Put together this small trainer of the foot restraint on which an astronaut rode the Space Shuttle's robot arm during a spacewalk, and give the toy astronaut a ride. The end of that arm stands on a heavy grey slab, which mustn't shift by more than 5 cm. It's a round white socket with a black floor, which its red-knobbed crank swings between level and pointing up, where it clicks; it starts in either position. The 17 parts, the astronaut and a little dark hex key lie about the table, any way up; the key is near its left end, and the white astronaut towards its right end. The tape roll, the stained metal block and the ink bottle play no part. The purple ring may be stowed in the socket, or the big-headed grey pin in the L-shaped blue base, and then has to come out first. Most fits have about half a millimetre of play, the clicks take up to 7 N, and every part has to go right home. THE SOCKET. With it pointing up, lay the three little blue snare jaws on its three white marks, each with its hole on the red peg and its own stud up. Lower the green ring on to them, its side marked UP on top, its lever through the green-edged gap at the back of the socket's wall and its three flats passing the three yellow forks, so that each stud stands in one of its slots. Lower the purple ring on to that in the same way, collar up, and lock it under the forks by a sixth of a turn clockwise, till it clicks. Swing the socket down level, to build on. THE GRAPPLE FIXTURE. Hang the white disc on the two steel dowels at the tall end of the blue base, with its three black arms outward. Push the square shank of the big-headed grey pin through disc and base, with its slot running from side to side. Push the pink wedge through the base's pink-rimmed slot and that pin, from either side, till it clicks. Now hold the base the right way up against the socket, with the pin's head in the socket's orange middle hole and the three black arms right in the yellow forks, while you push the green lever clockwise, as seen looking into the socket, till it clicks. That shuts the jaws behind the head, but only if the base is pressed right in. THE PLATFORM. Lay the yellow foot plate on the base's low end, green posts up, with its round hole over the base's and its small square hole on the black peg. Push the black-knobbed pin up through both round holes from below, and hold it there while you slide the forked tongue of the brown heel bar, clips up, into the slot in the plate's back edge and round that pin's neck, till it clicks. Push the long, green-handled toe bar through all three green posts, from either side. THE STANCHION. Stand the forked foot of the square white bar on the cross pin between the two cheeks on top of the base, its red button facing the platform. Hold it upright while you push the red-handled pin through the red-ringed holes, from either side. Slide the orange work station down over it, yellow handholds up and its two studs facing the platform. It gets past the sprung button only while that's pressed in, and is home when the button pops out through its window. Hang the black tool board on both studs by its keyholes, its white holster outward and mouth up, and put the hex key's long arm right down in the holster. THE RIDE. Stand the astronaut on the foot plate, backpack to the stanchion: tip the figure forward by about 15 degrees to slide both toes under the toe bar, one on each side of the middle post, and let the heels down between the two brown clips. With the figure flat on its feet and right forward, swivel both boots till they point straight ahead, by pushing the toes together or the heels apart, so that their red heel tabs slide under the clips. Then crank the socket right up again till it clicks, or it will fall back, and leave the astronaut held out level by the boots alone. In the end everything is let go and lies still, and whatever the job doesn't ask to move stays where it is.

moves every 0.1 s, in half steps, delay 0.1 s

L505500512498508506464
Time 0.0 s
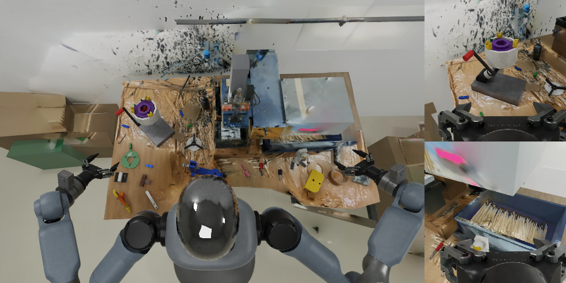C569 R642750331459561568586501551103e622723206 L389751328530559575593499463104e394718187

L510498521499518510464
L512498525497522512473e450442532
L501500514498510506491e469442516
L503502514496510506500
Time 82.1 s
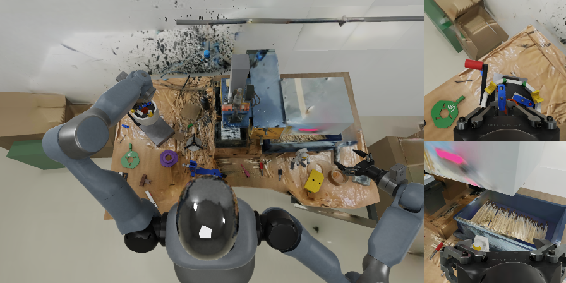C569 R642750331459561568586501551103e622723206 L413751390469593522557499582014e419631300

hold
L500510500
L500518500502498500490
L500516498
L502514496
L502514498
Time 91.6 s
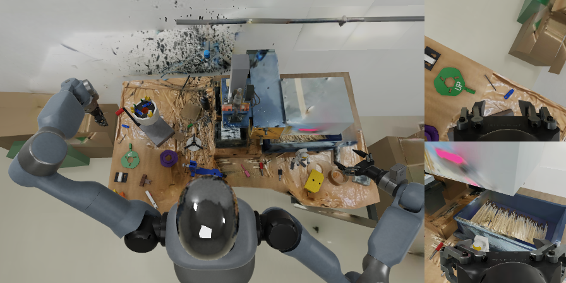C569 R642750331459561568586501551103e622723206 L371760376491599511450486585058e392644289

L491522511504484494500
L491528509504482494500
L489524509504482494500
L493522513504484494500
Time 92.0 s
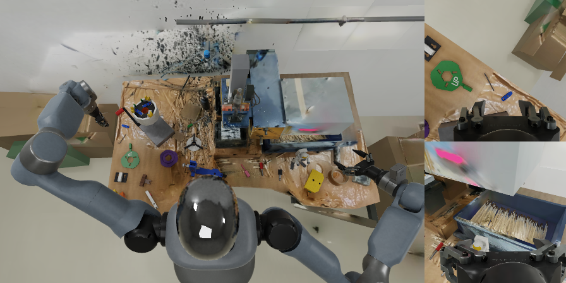C569 R642750331459561568586501551103e622723206 L369766378494599512438487577058e389648291

L493526513502484494500e497516516
L495528512502484496500e499516518
L491526511502484496500
L495518508502488496500
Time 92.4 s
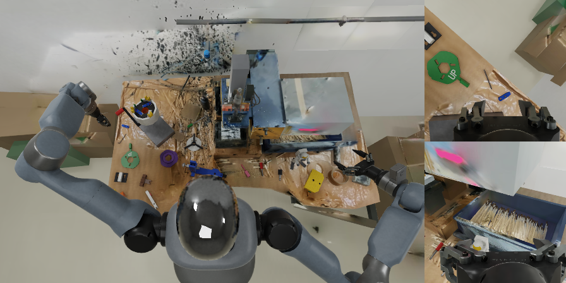C569 R642750331459561568586501551103e622723206 L368770380497599512430489570058e388651294

L493520511502488496500
L497522512504488496500
L495528510504486496500
L499528510502486496500e503514518
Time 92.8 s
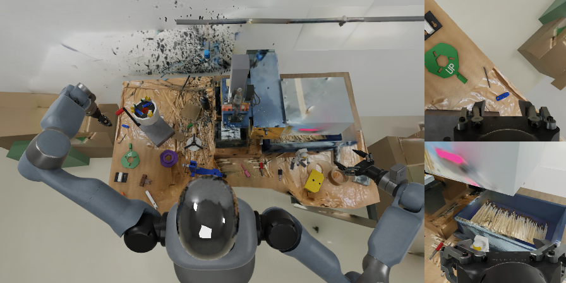C569 R642750331459561568586501551103e622723206 L367775381499599513423490564058e387655295

L499528512502486496500e508512521
L495516508502492498500
L494516506500492498500
L497520510502490496500
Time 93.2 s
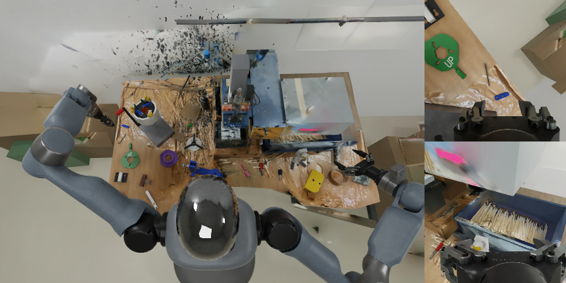C569 R642750331459561568586501551103e622723206 L367780383501599514418493556058e387658299

L499528512502488496500
L499528512502486496500e508512519
L499526514502488496500e512510523
L495522510502490498500
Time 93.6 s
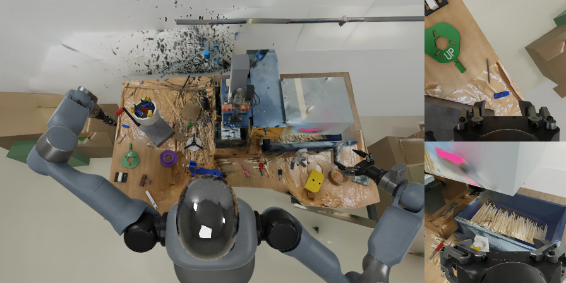C569 R642750331459561568586501551103e622723206 L368786386503599515413495549058e387661302

L495524510502490498500
L501526512502490498500
L503528512502490498500
L503526512502490496500e512514521
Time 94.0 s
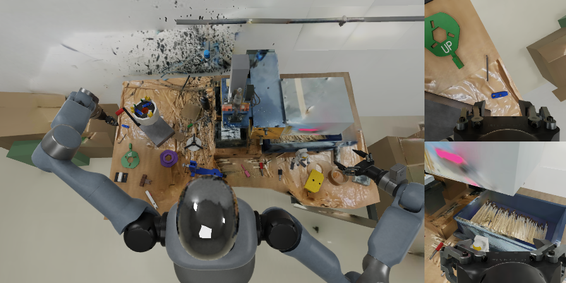C569 R642750331459561568586501551103e622723206 L368790387504599517410496543058e388664304

L503526512502490496500e514512525
L497526512500490498500
L499526510500490498500
L499514508502494500500
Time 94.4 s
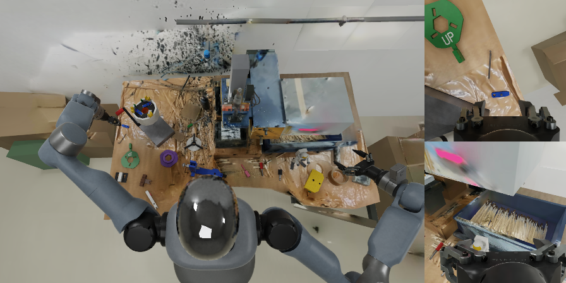C569 R642750331459561568586501551103e622723206 L369796389506598517406499535058e389667308

L501512508
L503516508502498498500e511508515
L503520508500496498500e514510519
L498518506
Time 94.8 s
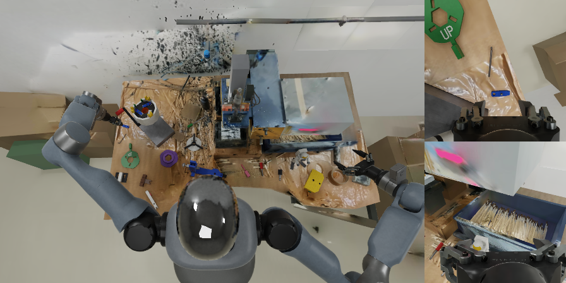C569 R642750331459561568586501551103e622723206 L370799391506598518406500533058e390669310

L498516506
L500512506502498500500
L501510508
L502510506e511504511
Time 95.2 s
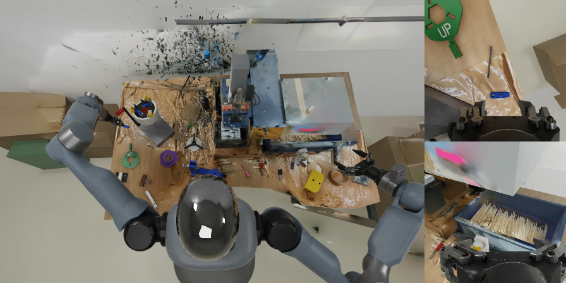C569 R642750331459561568586501551103e622723206 L370802392506598519405500532058e391672312

L500510504500498500500e513504513
L498508504
L498510502
L500510504500498500500
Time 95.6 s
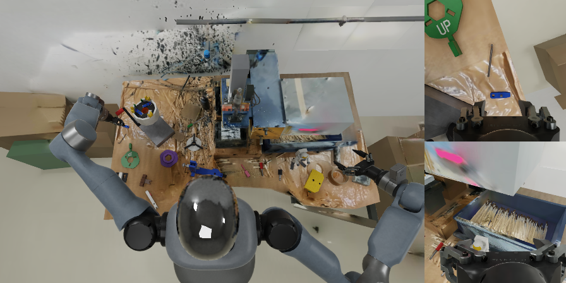C569 R642750331459561568586501551103e622723206 L370804392506598518405500531058e393673314

L500508506
L500506506
L500508506502498500500
L500508506
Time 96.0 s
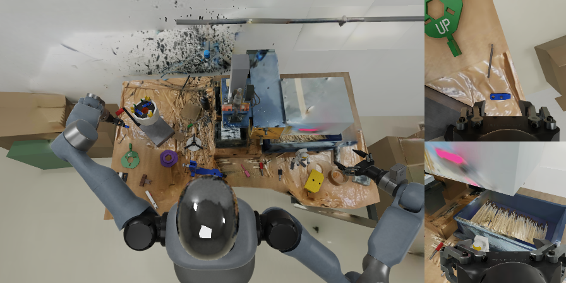C569 R642750331459561568586501551103e622723206 L370806392506598518405500530058e393674314

L500508504e509506509
L500508506500498500500e511506511
L498506504
L498504502
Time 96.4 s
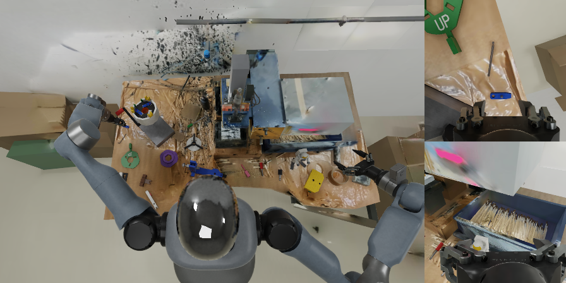C569 R642750331459561568586501551103e622723206 L370808393506598519404500529058e394675316

hold
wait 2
L502508506504498498500
L504514506508498497500
L500520502506498500500
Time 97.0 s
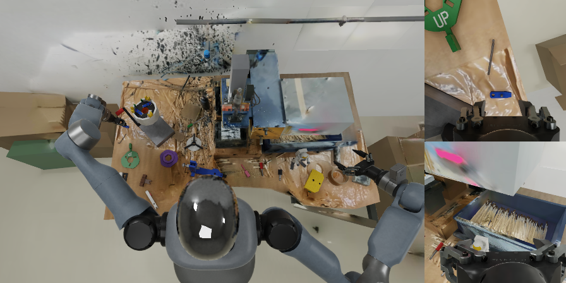C569 R642750331459561568586501551103e622723206 L370809395507597522404500528058e394676316

L504518500504498500500
L506516504504500500500
L504514500
L502514500
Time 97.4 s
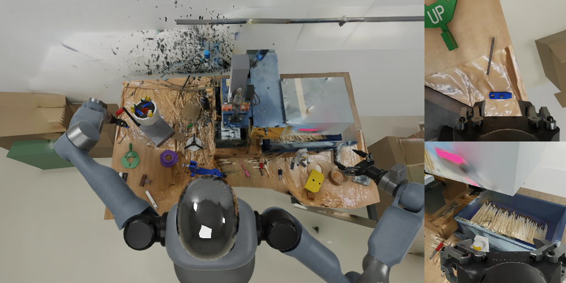C569 R642750331459561568586501551103e622723206 L371812395507597524404500527058e393678315

L500512502502498498500
L498510504
L498510502
L498508504
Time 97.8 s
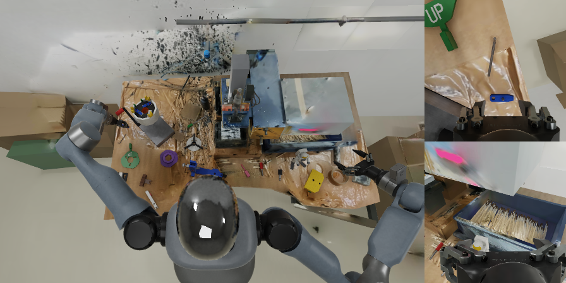C569 R642750331459561568586501551103e622723206 L372814395508597524404501527058e392680316

L500508504
L500508504
L500508504
L500508504
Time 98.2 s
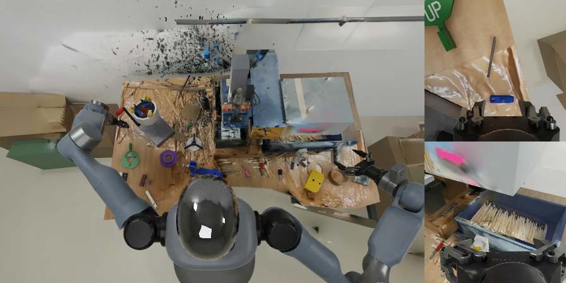C569 R642750331459561568586501551103e622723206 L371816395507597524404501527058e393681316

L502508506
L500508504
L500508504
L500506504
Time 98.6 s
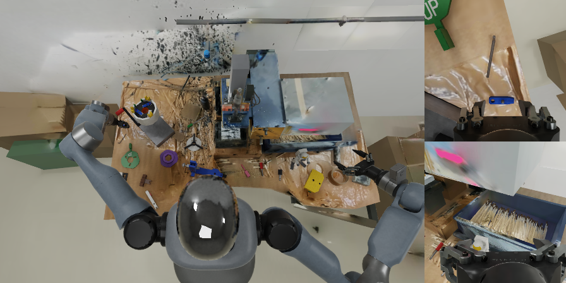C569 R642750331459561568586501551103e622723206 L372818396507597525404501527058e393683317

L502502504
hold
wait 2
L500502502
L500504502502500502500
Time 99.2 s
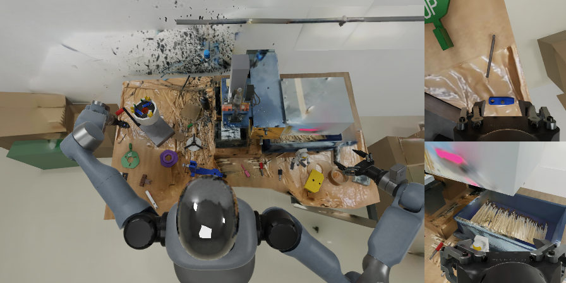C569 R642750331459561568586501551103e622723206 L372818396507597525404500527058e393683317

L500506500
L502506498
L500504500
L500506498
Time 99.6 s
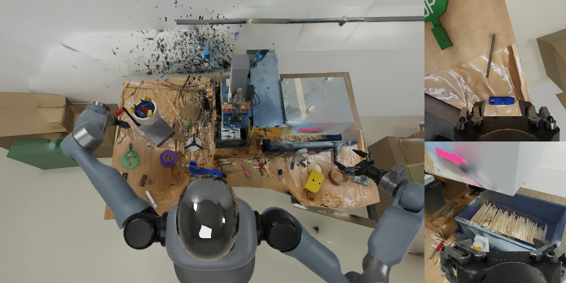C569 R642750331459561568586501551103e622723206 L372819396507596525404500527058e393684317

L498504500
L500500500
hold
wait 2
L500500500500500500471
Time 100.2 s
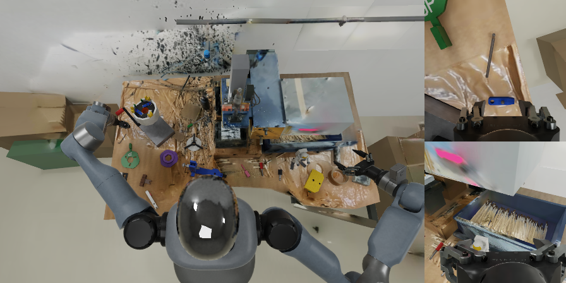C569 R642750331459561568586501551103e622723206 L372820397507596526404499527058e393684318

L500500500500500500471
L500502498500500500478
L502502498500500500485
L502502498500500500485
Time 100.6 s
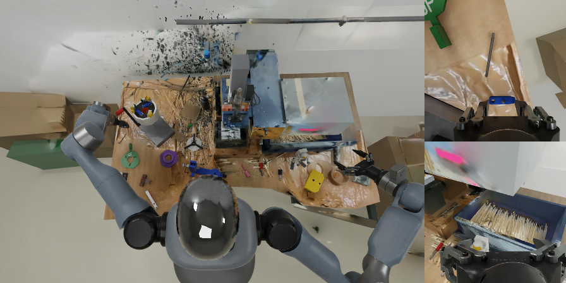C569 R642750331459561568586501551103e622723206 L372819397506596526404499526045e393684318

L502502498500500500485
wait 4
R488500499502498500500 L502494494498500496490
R476502500504496502500 L505486490
R468502498506496502500e492482481 L501480490500500496490
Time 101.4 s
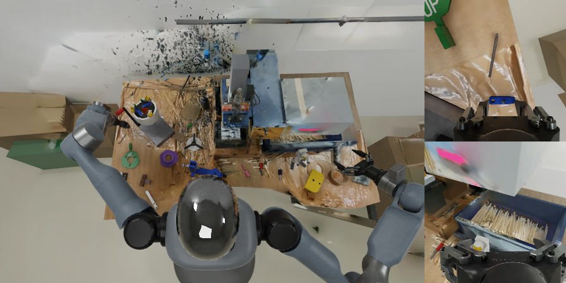C569 R640750331459560569586500551103e622723205 L373819396508597525404501527045e393683317

R468502498506496502500e494474478 L504478494500500496490
R469508494502494502500 L504478494500500496490
R470506498504494502500 L504478494500502496490
R470504498504496502500 L501478492500500496490
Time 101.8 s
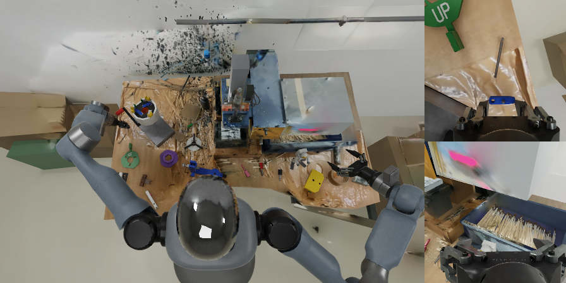C569 R634751331456557569584499554103e620721202 L375815394511596524404505527045e392680315

R470500498504496502500e493488485 L501480492500500496490
R470500498506496502500e495482484 L507486491500500494490
R470506496504496502500 L509494487497500492490
R470506496504496504500 L511498483497502492490
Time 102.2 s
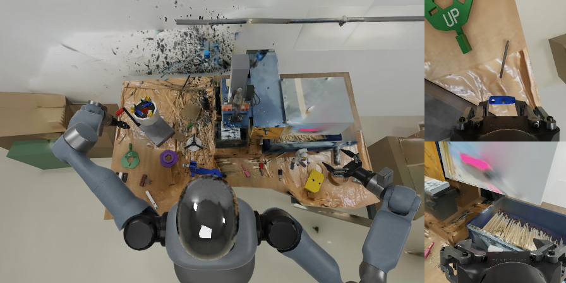C569 R629751331453553570583498556103e619720200 L377813392516596523404509527045e391678314

R468502498504494502500 L509498485497502492490
R470502498506494502500 L511496485497500492490
R468502500506496502500 L509496485499500492490
R470502500504496502500e493490488 L511498483499500492490
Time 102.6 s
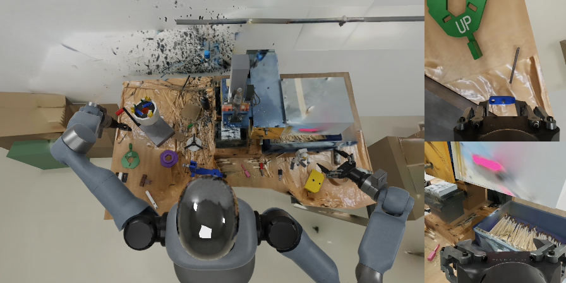C569 R622752330450550571581497559103e617721198 L380812388523595520405517528045e389678312

R470500500504494502500e497486490 L509498485500500494490
R470504496504496502500 L515496487499502492490
R468504498504496502500 L515494487499502492490
R468502498506494504500 L515494487497502492490
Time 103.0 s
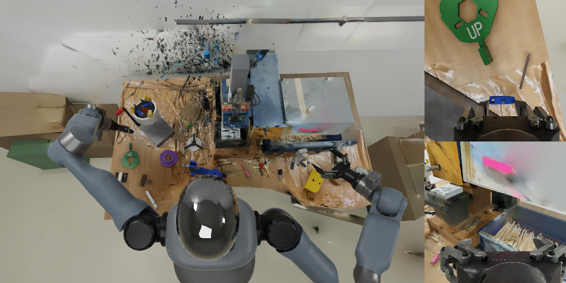C569 R616752330447547571579496561103e615721196 L384812384529594519407523528045e388678311

R468500500506494502500 L517492487497502492490
R470502498504496502500 L515494487499500492490
R468500498506496502500 L515494487499500492490
R468502498506496504500 L517496485499500490490
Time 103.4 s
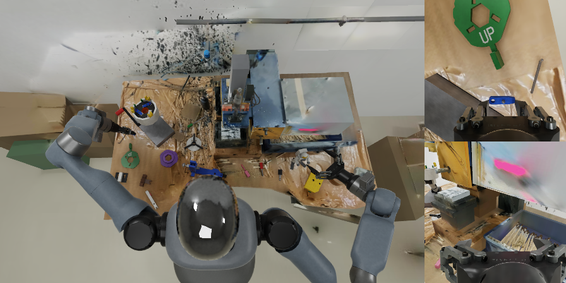C569 R610752330444544571577495564103e614722195 L388812381535592517409529528045e387678310

R470502498504496502500e495496492 L515494489499502492490
R472500500504496502500e498494494 L513494489499502492490
R470502496504494502500 L517490491499502492490
R468504496506494502500 L519490488499500492490
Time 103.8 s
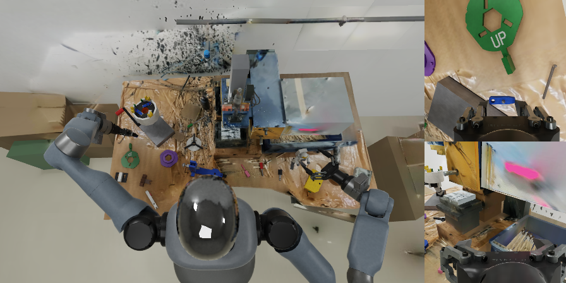C569 R604752330442541570575494566103e612722194 L392811377541590515411536529045e386678308

R468502498506496502500 L521490488499500492490
R468502500504496504500 L519490486499502490490
R468502498506496504500 L519490488499502490490
R470500498506496502500 L517492489499500492490
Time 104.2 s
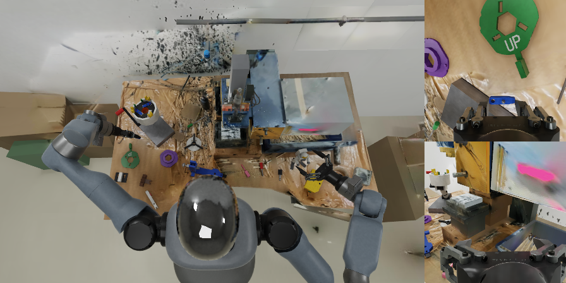C569 R598753329439537570573492568103e611724193 L396809374547587514414542529045e384677307

R472502498504496502500 L517492489499500492490
R472500500506494502500 L519488490499502492490
R470502500506496502500 L519488492501502492490
R470502498504496502500 L521486492501502492490
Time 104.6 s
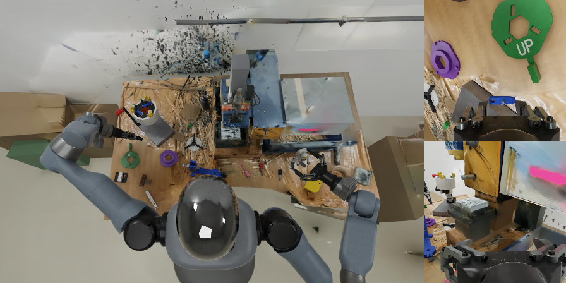C569 R593753329436534569571490570103e609725192 L401808372552584513417547530045e383677306

R468502498504494502500 L521488488499502492490
R468500498506496502500 L521486490499502492490
R468500498506496502500 L519488490499500492490
R468502498506494504500 L519488490501500492490
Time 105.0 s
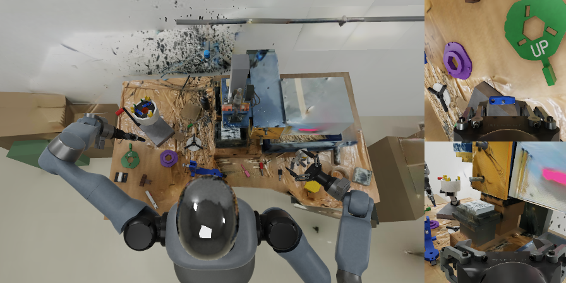C569 R587754329434531569569489571103e608727192 L405806369557581511420552530045e383677305

R472502500504496502500 L519488490501502492490
R472502500504496502500 L519486492501502492490
R470500498506496502500 L519486492499502492490
R470502498506496502500 L519486492499502492490
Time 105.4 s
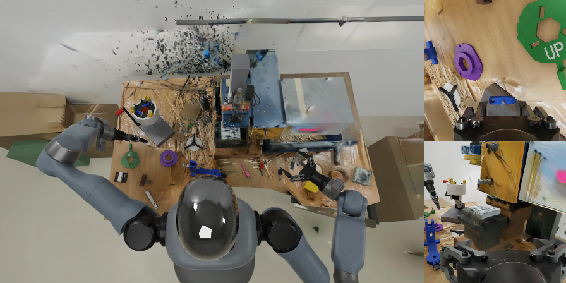C569 R581754329431527567567487573103e607728191 L410804366563577510424558531045e381677303

R468500498506496502500 L519486492501502492490
R468500498506494504500 L521484490501500492490
R468500498504494504500 L521484490501500492490
R470502498504496502500 L521486490501502492490
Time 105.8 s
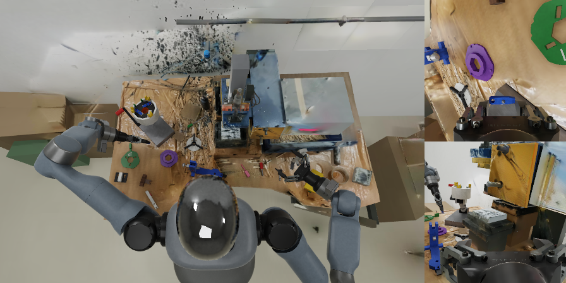C569 R575754328428524566564485575103e606730191 L414801364567573509428562531045e381676302

R472500500506496502500 L517488493499502492490
R472500498506496502500 L517486493499502492490
R470500500504496502500 L519486492501502492490
R468500498504496502500 L519486490501502492490
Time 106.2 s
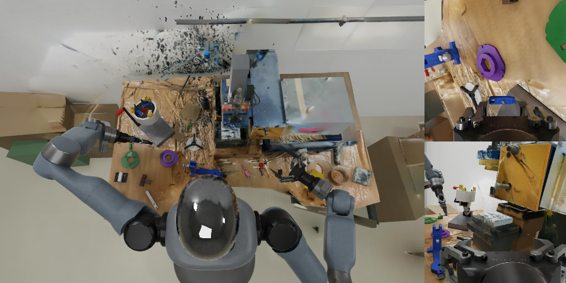C569 R569755328427521565562483576103e605732191 L419799361572569508432566532045e380676301

R468500498506494502500 L521484492501502492490
R470502498506496504500 L522484494502502494490
R470502500506496504500 L519484492502502494490
R468500498506496502500 L519482492501502492490
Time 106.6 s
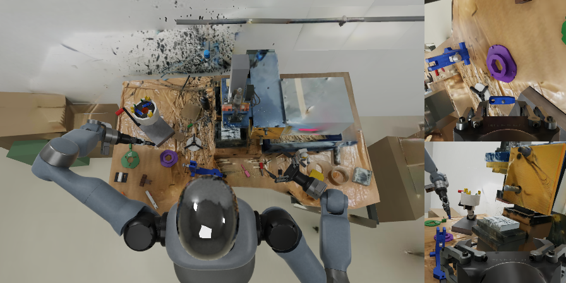C569 R563755328424517563560481578103e604733192 L423796359575565507436570533045e379676299

R472498500506496502500 L517484493501500492490
R472500498504496502500 L520484494501500492490
R472502498504496502500 L520484494501502492490
R468500498506494504500 L522482494501502492490
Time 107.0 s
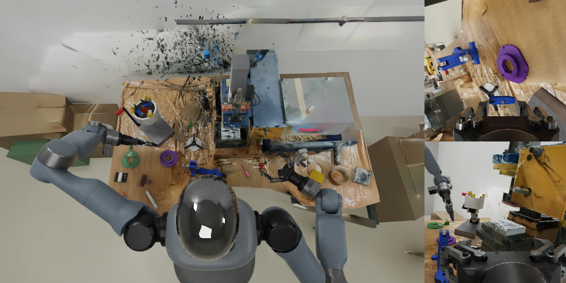C569 R558756328423515562558479578103e604735192 L427793357579561506440573533045e378676298

R468500500506494504500 L519484492502502494490
R470500500506496502500 L519482492501502492490
R470500498506496502500 L519482492501502492490
R468500498506496502500 L519484492501502492490
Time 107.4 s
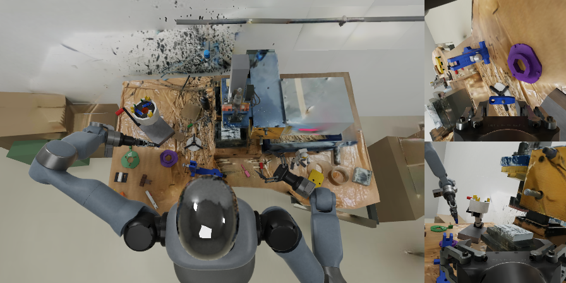C569 R552756327420511559556477580103e603737193 L431790355582557505445576534045e378676297

R472500500504496502500 L520484494502502494490
R472498498504496504500 L518484495502500494490e489504485
R472500498506496502500 L520482494503500492490e489504483
R470500498506496502500 L519484492503502492490
